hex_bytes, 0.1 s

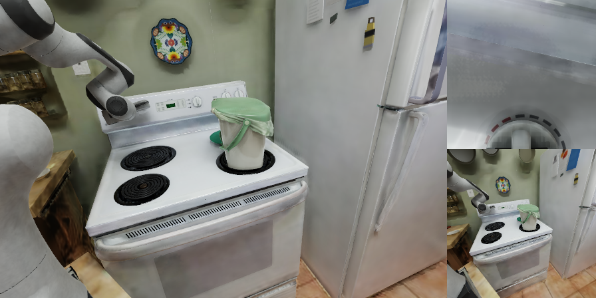R -471 251 1019, -28 32 90, -91 22 -36, 12. Camera 438, -4 43 90, 100 9 0

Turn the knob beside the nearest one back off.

8008008007F680786ADF7
